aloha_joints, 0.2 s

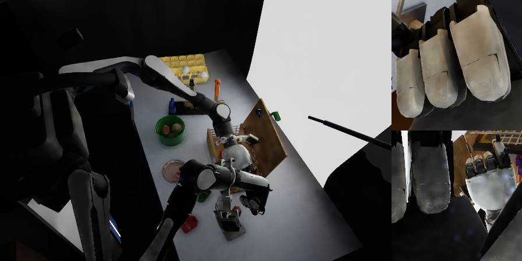R joints 26 -27 32 -35 -73 -67, 341 -352 246, -23 -20 -95, -96 -9 25, 88, tips 28 131 70, 32 15 79, 22 72 5, 35 72 -11, 51 70 -24. L joints 18 -109 107 96 -44 13, 465 -154 70, -21 -7 -98, -16 -98 11, 10, tips 38 -89 69, 36 -52 70, 19 -71 12, 34 -70 -2, 41 -78 -26. Camera 122 -570 1023, 22 56 -80, 93 -37 0
[0.312, -1.909, 1.865, 1.683, -0.771, 0.227, 0.10, 0.038, -0.089, 0.069, 0.036, -0.052, 0.070, 0.019, -0.071, 0.012, 0.034, -0.070, -0.002, 0.041, -0.078, -0.026, 0.446, -0.469, 0.566, -0.602, -1.281, -1.176, 0.93, 0.028, 0.131, 0.070, 0.032, 0.015, 0.079, 0.022, 0.072, 0.005, 0.035, 0.072, -0.011, 0.051, 0.070, -0.024]

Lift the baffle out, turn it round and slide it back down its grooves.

[0.290, -1.888, 1.830, 1.709, -0.756, 0.193, 0.32, 0.037, -0.094, 0.071, 0.037, -0.048, 0.072, 0.019, -0.071, 0.012, 0.034, -0.070, -0.002, 0.041, -0.078, -0.026, 0.446, -0.469, 0.566, -0.602, -1.281, -1.176, 0.99, 0.028, 0.131, 0.070, 0.032, 0.015, 0.079, 0.022, 0.072, 0.005, 0.035, 0.072, -0.011, 0.051, 0.070, -0.024]
